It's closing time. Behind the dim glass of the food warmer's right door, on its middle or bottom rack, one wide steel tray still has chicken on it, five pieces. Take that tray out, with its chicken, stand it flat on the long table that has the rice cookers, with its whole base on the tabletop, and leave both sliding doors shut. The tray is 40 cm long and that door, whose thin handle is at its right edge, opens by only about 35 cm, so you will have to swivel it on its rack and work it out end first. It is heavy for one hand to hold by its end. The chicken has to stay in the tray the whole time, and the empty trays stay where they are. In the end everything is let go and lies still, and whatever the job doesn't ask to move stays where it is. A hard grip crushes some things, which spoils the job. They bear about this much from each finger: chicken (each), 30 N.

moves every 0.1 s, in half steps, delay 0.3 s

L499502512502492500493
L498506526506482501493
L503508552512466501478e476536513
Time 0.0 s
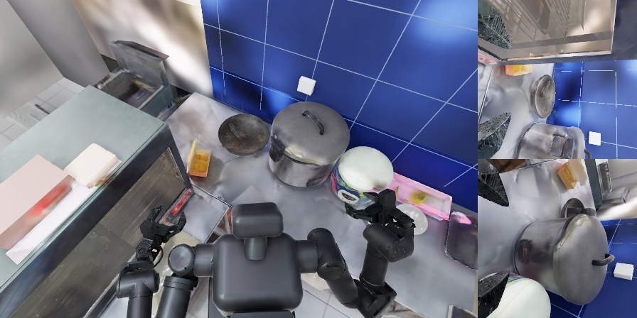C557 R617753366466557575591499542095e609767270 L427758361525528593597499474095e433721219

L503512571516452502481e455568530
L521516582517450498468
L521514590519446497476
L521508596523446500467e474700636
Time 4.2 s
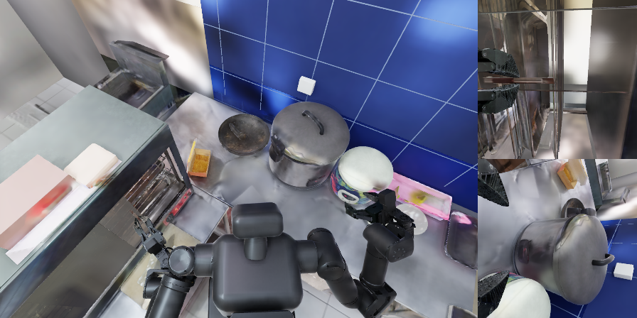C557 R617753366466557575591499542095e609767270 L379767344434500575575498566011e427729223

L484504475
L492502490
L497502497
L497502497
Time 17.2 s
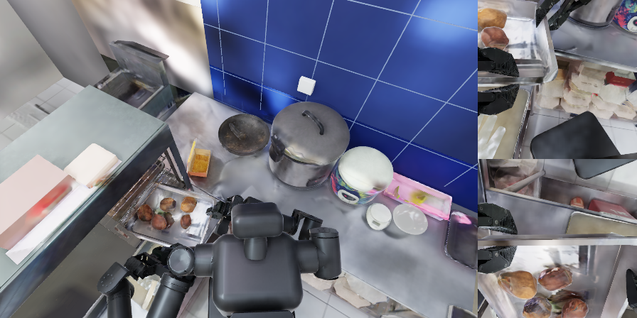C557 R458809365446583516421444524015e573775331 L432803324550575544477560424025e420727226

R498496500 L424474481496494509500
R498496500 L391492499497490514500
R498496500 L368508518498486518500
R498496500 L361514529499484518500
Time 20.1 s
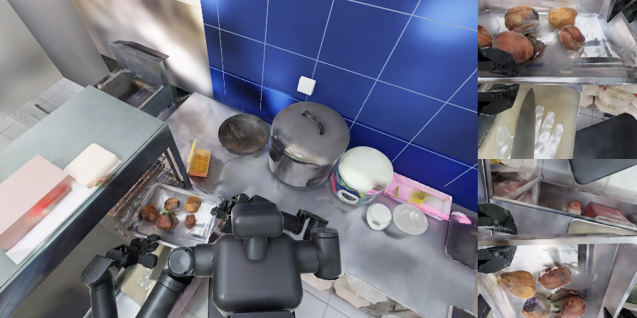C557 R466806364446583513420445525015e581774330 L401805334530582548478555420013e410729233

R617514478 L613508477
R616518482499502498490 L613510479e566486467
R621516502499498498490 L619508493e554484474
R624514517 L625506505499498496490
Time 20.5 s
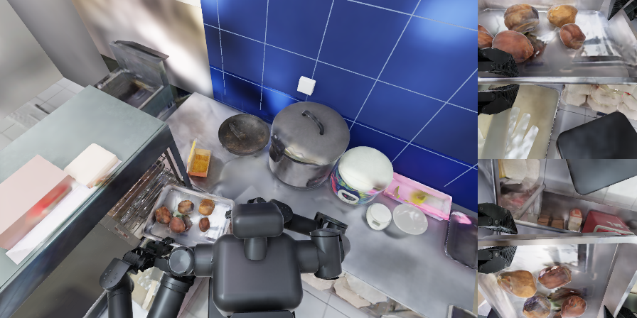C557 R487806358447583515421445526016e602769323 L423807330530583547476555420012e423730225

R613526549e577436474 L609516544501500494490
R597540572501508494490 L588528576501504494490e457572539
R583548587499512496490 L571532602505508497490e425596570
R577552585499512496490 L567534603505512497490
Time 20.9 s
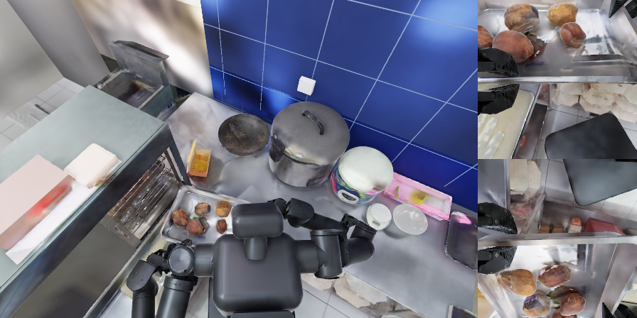C557 R508808360445583513421444524017e620758317 L444810331530583546477553418012e430733224

R575550589501512494490 L561532610505512497490
R572548590501514496490 L558530616505512497490
R569544594499516496490 L554526621505514497490
R567542593499516496490 L552526622505514497490
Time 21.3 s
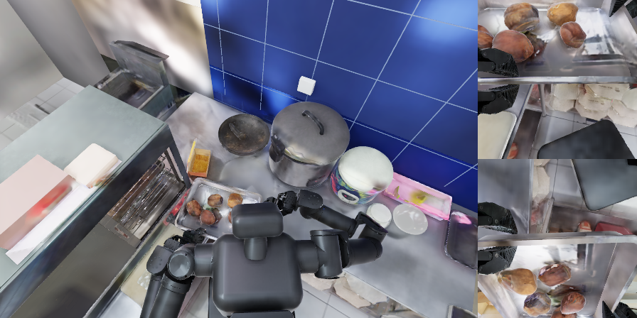C557 R519815373446583515422444529017e624753316 L454818347533583545474553419012e422749235

R563540594501516496490 L549524626504514499490
R563540592501516496490e481514518 L549522626504514499490
R557540584500514498490e476518521 L542524618504514499490
R550540579500514498490 L539524609504512499490
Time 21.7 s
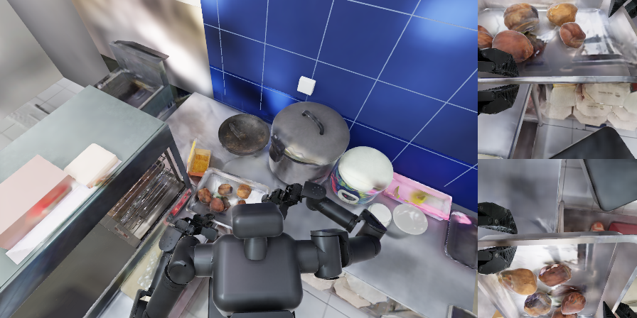C557 R530824390448583520424445535017e623753320 L463826368537583541468553422012e417767259

R543548568500512498490 L532532593504508499490
R535550565500508498490 L527538583504506499490
R530554555499506498490 L520540569502506499490e511508573
R525552550499506498490 L517538564502506499490
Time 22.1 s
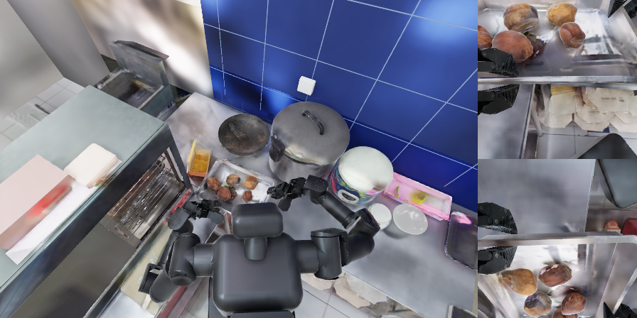C557 R539831405450583524427445541016e618756324 L470834389540583539461553425012e418776282

R521542538499506498490 L513530549
R520536528499506498490 L512524536
R516532518 L509520523
R514530512 L506518516
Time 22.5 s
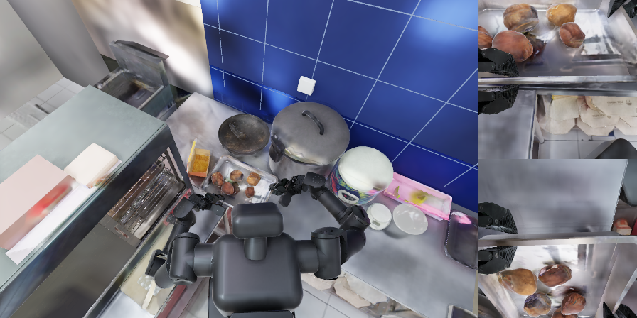C557 R542842415451583526429445543016e612758331 L473844402541583537458553426012e420778296

R513528505 L504518509
R512528501 L503522503
R511518499 L502516499
R508508500 L503510497
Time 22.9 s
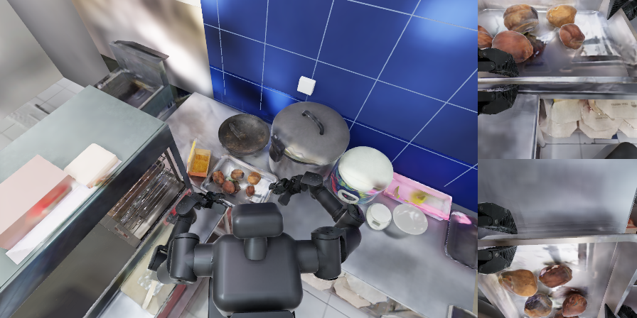C557 R543847418452583527430445544015e608759333 L473848405542582538458555427012e422779300

R500500500500500500490 L500500500
L500500500
hold
hold
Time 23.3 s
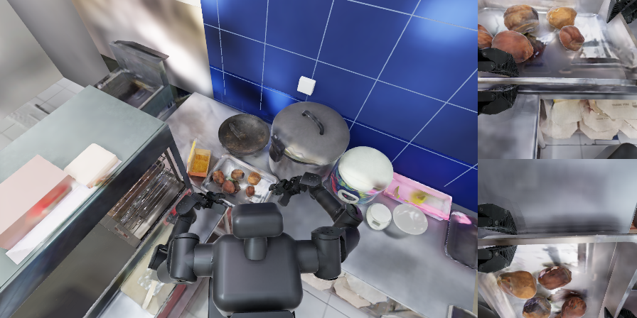C557 R543849418452583526429445544014e607760334 L473848406542582538458555428013e422779301

hold
R502502499500500500515 L500502498500500500514
R502500500500500500515 L500502498500500500514
R510486494500500500513 L492486492500500500512
R526478488499500498505 L484472483500500502505
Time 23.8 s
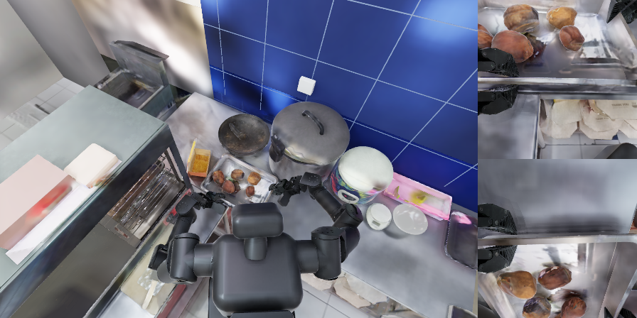C557 R543849418451583527429445544015e608759334 L473848406542582538459555427013e421779301

R542458480 L462450470502494499500
R554444472 L451434459505486495500
R555436462498502493500 L433436446512464486500
R551436455498502493500 L428440441518444478500
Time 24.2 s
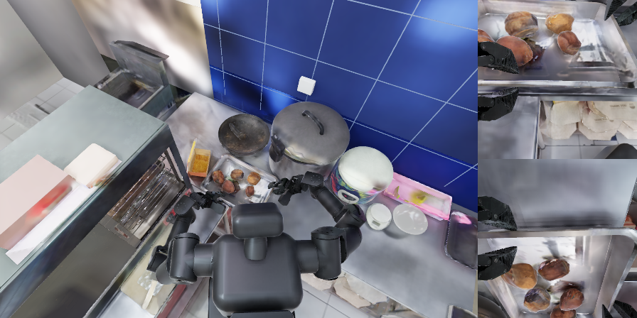C557 R543841417449582527431442543027e612757331 L472841404544581540460557428024e420778294

R538438446 L426450426517436473500
R537442443 L426448424518434471500
R530458454 L422446427520432470500
R527472466 L422446427520432470500
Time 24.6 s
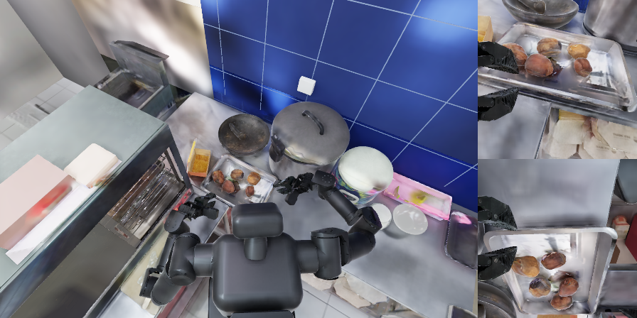C557 R549826410449582527431443544027e622751324 L459826395537568564495570429024e423775270

R521494481 L422446427520434470500e572432384
R519506490e503502488 L423444427520434470500e562424402
R516512496e498508493 L427448422521438472500
R512512495 L429446422524438469500
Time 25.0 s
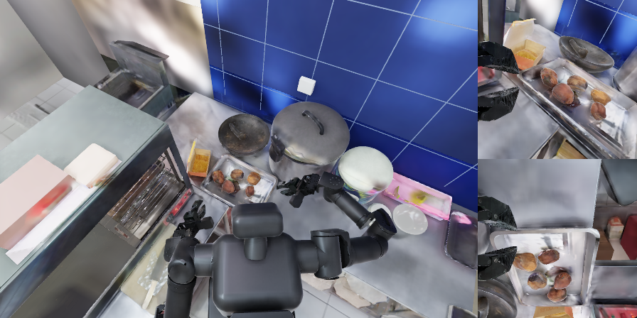C557 R551817403450582527430443543027e629746318 L442812384513547587542577452024e441767243

R512514495 L419446420528438470500e525418440
R513512497 L418444417530440470500e494420449
R511510499 L421450414532444471490
R505506497 L418444415536444472490
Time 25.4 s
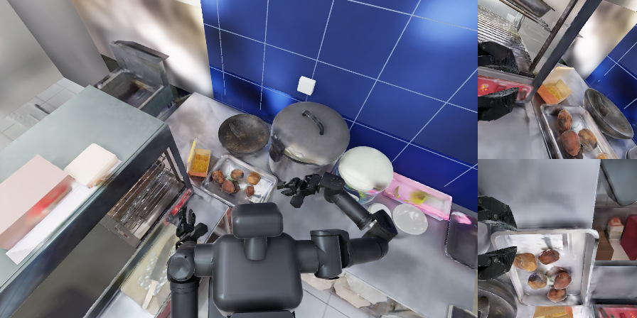C557 R552817403450582527430443544027e629746317 L428800372483531594569571489024e452754230

R502504499 L411444412537446474492e491450477
L409444411539448475500e484460483
L409444411541448477500
L405444410543448478500
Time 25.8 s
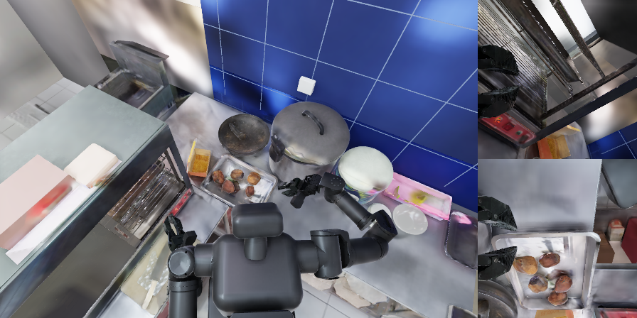C557 R553818403451583527430444544027e629746317 L409787355448513585577551539017e453742222

L413448418540452479500e488494499
L422452427535456484500e481500501
L448462454525472490500
L466470473518482494500
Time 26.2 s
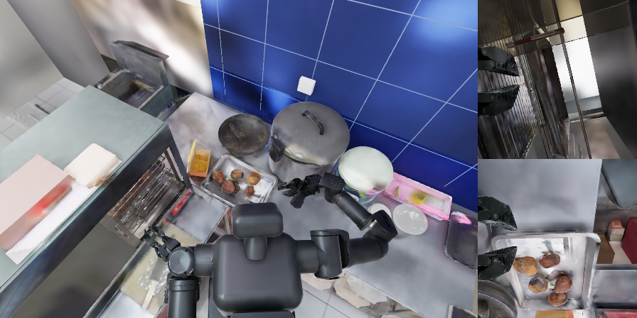C557 R553818403451583527430445544027e629746317 L390774337420502561560519578015e453738220

L483484487509490496500e479500501
L495492497e473496499
L502498507
hold
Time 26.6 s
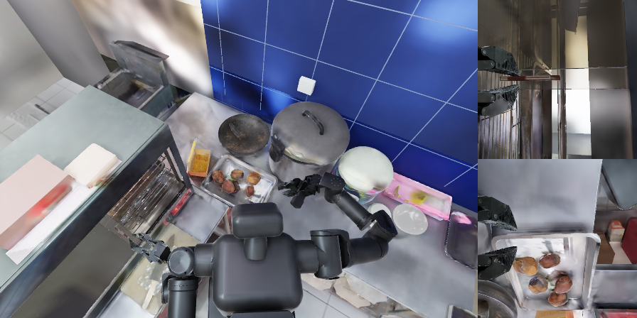C557 R553818403451583527430445545027e629746317 L379768327410500543543501590015e451738221

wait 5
L493500504
L483500508
L472498514e436500509
L465496516e418498512
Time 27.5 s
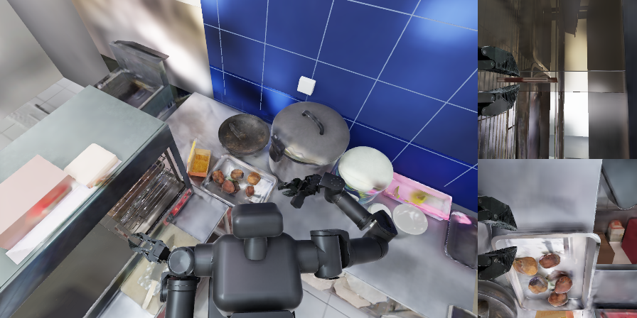C557 R553818403451583527430445545027e629746317 L379768327410500543543500590015e447738221

L470494521
L474496512
L486498507501500502485e450490512
L495496505501500502485e443484513
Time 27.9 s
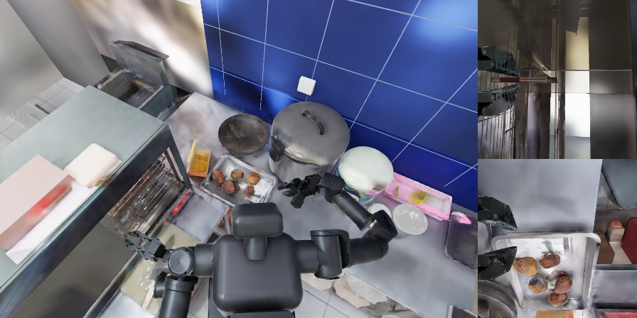C557 R553818403451583527430445545027e629746317 L374768329410501543543500590015e438738223

L500500502500502500490
L498500501500502500490
L505500514500502500490
L513500524500504502490e481512512
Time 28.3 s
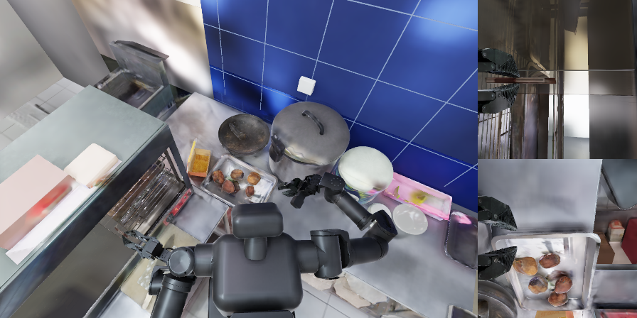C557 R553818403451583527430445545027e629746317 L372768330410500543543499590011e430737225

L529498550500508500490e478530521
L541498568500510500490
L555498592502512499490
L565498609502514499490
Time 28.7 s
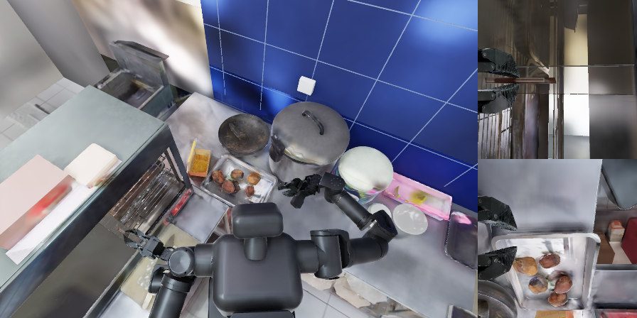C557 R553818403451583527430445545027e629746317 L373768333410499544544500590011e427738226

L574498624502518499490e504600567
L577496627502518499490e520604577
L576496624503516497490
L577496627503518497490
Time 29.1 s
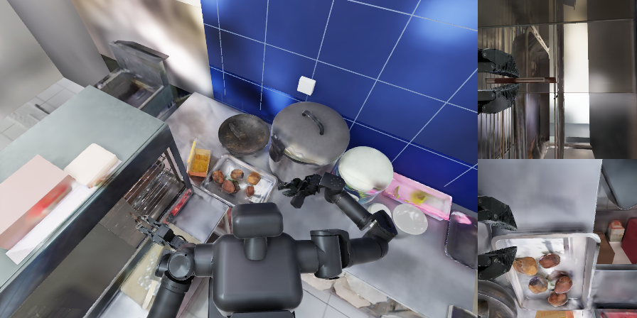C557 R553818403451583527430445545027e629746317 L386768354415499553553502585011e424753237

L579494627504518499490
L579494629504518499490e530576609
L575494622502516499490e536562604
L567494610502514499490
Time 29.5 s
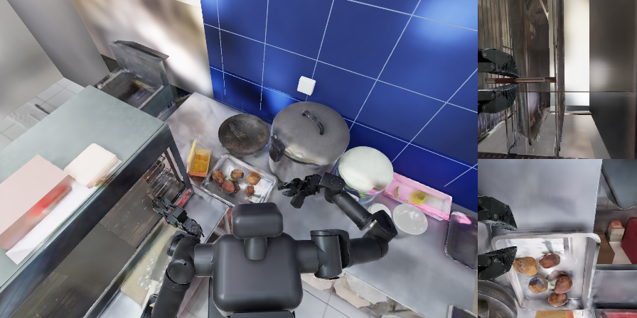C557 R553818403451583527430445545027e629746317 L400768377421500561561501579011e427770255

L556494588502512500490
L545494573502510499490
L531494549502506499490
L522494536
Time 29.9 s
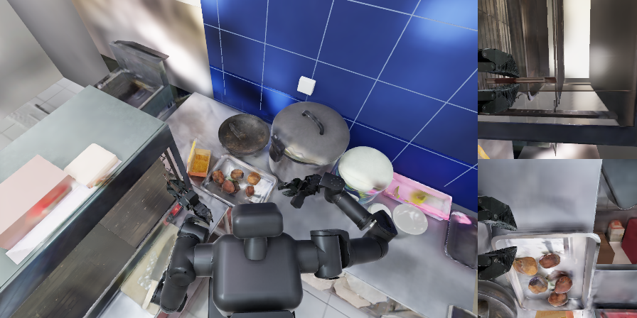C557 R553818403451583527430445545027e629746317 L413768398428500569569501572011e431780273

L515496524
L513496522e494502525
L507496512e490498516
L504494507
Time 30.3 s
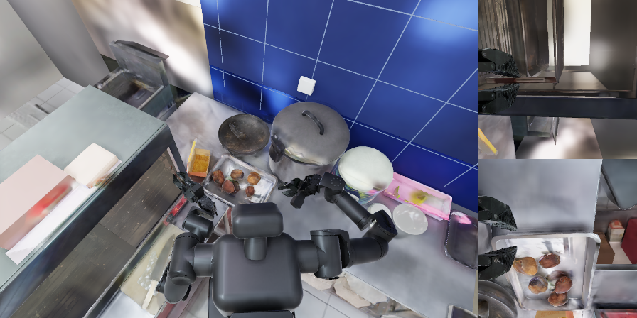C557 R553818403451583527430445545027e629746317 L418768406429500571571500571011e433783281

L501496502
L501496502
L501496502
L501496502
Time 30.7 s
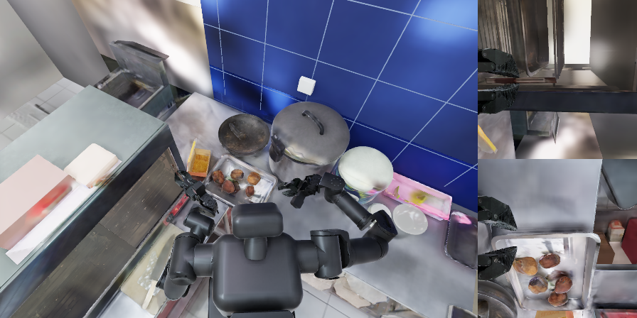C557 R553818403451583527430445545027e629746317 L419768407429500571571500571011e432783283

L501496502
L501496502
L501494502500502500514
L501494502
L510496494
L520496486502502500496
L536498470502502500494
L542502457500500500495
L538504462
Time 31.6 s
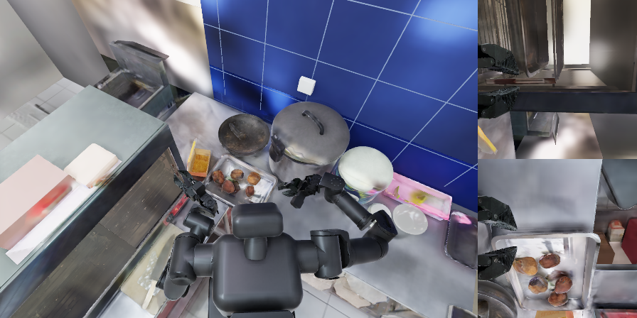C557 R553818403451583527430445545027e629746317 L419767407429499571571500571020e432783283

L530504472
L515504483
L506504493e511500488
Le510502492
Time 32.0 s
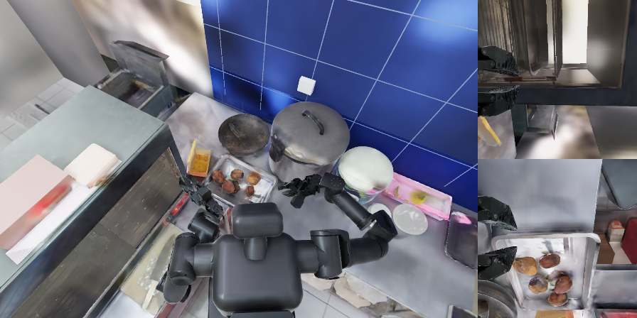C557 R553818403451583527430445545027e629746317 L427767400430499571571500570016e433783279

L499502498
L497500497
L497500497
hold
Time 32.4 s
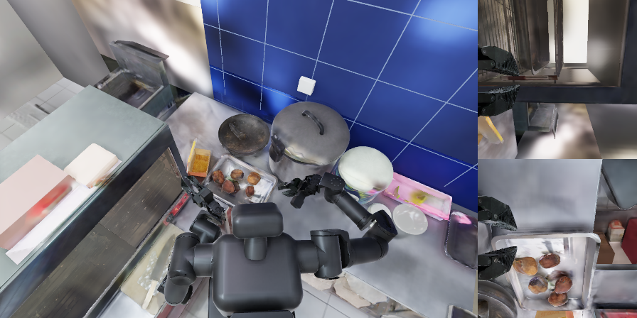C557 R553818403451583527430445545027e629746317 L428767399430499572572500570016e435783277

hold
hold
hold
hold
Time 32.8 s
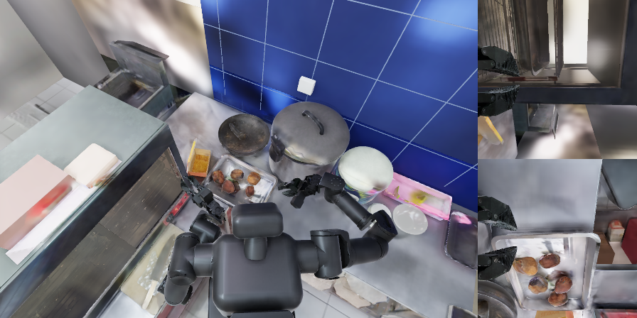C557 R553818403451583527430445545027e629746317 L428767399430499571571500570016e435783277

hold
hold
hold
hold
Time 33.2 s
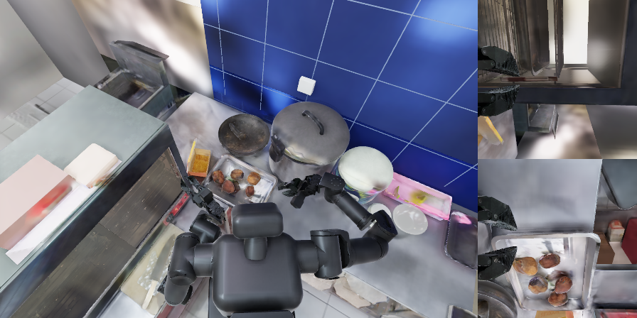C557 R553818403451583527430445545027e629746317 L428767399430499571571500570016e435783277

hold
hold
hold
hold
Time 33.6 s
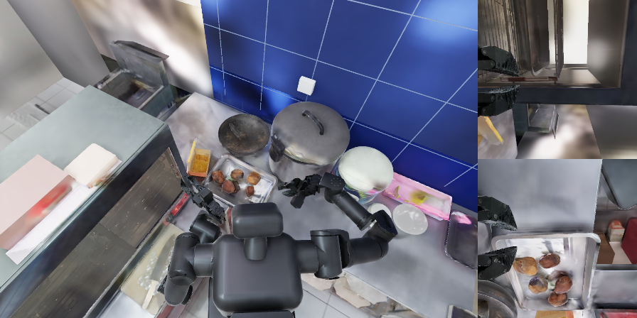C557 R553818403451583527430445545027e629746317 L428767399430499571571500570016e435783277

hold
hold
hold
hold
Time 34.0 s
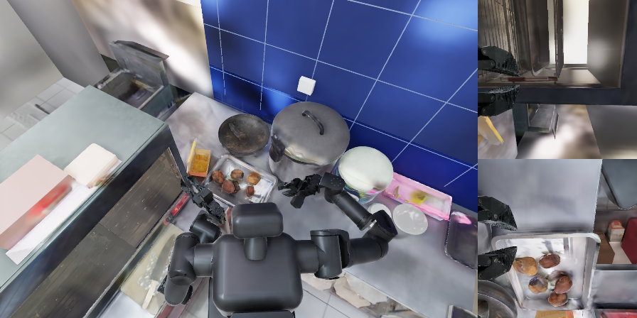C557 R553818403451583527430445545027e629746317 L428767399430499571571500570016e435783277

done
